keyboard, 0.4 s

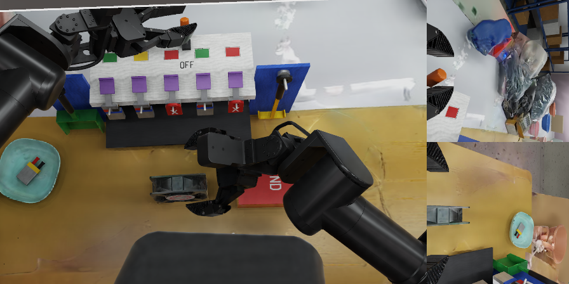R -53 911 186, -71 71 -3, -5 0 100, 105. L -56 836 487, 81 41 41, 46 -1 -89, 42. Camera 1104, 0 96 27, 100 0 0

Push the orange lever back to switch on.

R> x1 L> d1 w1 x1
